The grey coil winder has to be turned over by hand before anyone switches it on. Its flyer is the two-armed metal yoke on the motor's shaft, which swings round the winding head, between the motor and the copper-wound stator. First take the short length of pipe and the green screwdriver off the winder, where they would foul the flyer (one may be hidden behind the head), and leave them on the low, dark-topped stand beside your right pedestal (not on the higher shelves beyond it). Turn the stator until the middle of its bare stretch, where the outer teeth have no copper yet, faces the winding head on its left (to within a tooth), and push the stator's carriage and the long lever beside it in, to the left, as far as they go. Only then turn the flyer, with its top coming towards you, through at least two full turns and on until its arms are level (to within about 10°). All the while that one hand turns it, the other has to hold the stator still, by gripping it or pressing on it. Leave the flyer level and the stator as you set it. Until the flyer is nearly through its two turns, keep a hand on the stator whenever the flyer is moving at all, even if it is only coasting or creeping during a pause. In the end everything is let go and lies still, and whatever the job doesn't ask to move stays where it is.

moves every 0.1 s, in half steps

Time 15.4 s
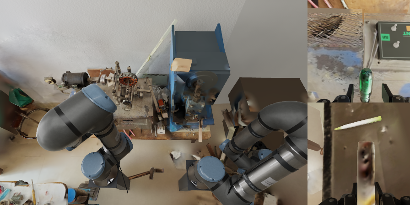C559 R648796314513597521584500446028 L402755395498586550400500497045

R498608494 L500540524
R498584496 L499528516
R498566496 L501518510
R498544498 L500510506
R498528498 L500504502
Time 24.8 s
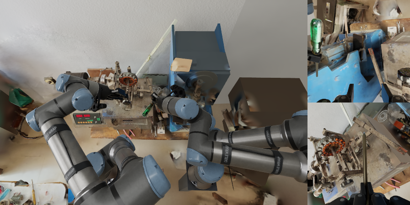C559 R499691367462574555563565457006 L459688374564573525423562514045

R606492473477498468494 L512492575483444511500
R634496473470498458494 L509492590479434516500
R605498479477498468494 L508494572483446511500
R636510475477498466494 L505494588477434518500
R664518470477498466494 L505496604472422520500
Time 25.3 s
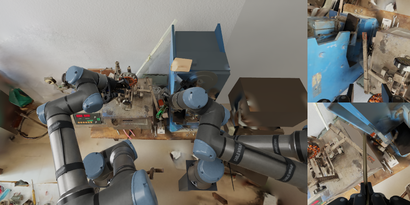C559 R517691363477587544574545450006 L460687386548581534419556482045

R696532466479498468494 L502498620464408527500
R718542462481498469494 L501498632460396529500
R727550459484498475494 L501502638458390532500
R731558459486498479494 L500504643459386534500
R731562457489500483494 L500512644459384534500
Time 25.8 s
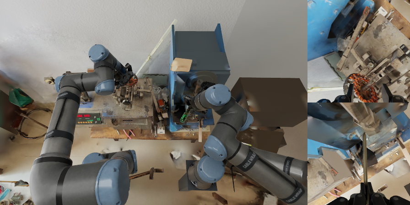C559 R549696359490593536580529447006 L459688404517594531435534432045

R731564457491500485494 L500518643459384534500
R727570453491500485494 L500518646456380530500
R725576451491500487494 L500514650454378528500
R718586446491498487494 L506554626465394543500
R714594442491498487494 L510594601475414558500
